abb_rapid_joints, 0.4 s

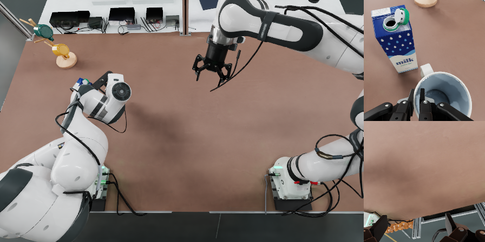R joints 13 8 29 -100 24 93 60, 323 -82 371, -46 18 -87, -35 -93 0, 89. L joints 33 -46 -80 -162 -14 149 -79, 380 412 175, 40 48 -78, 76 -64 0, 12. Camera -101 13 1035, 36 2 -93, 0 -100 -2
T_ROB_R: MoveAbsJ [13.4,8.2,29.2,-99.9,23.6,93.4,60.3], vmax, fine, tool0;
T_ROB_R: g_MoveTo 88.7;
T_ROB_L: MoveAbsJ [33.0,-46.2,-79.9,-161.8,-14.2,149.1,-78.7], vmax, fine, tool0;
T_ROB_L: g_MoveTo 11.9;

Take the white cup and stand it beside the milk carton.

T_ROB_R: g_MoveTo 88.6;
T_ROB_L: MoveAbsJ [43.3,-41.8,-90.4,-164.2,-15.5,159.3,-80.7], vmax, fine, tool0;
T_ROB_L: g_MoveTo 0.0;
